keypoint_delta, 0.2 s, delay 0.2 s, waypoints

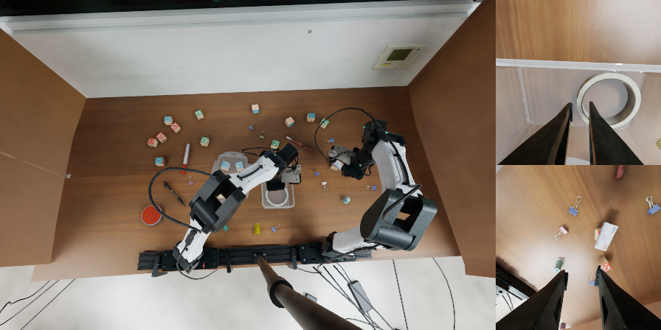R 374 791 285, -1 100 0, 52 0 85, 36. L 117 881 259, 18 98 1, 7 0 -100, 20. Camera 918, 0 93 36, 100 0 0

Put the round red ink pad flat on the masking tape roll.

R500500500502501504498500496 L479415493517501475510492553
